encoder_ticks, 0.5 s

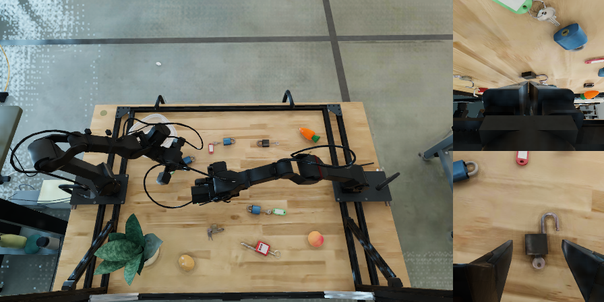R joints 8 143 123 -69 30 89, 20 35 49, 50 8 -86, 14 -99 -1, 52. L joints 38 78 23 4 35 36, 65 164 62, -22 -74 -64, 96 -29 1, 0. Camera -312 10 1037, 42 0 -91, -1 -100 -1
2138,3677,3445,1267,2388,3064,52,2483,2939,2309,2088,2446,2459,0

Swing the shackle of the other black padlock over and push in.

2136,3690,3376,1361,2388,3052,44,2483,2939,2309,2089,2446,2459,0
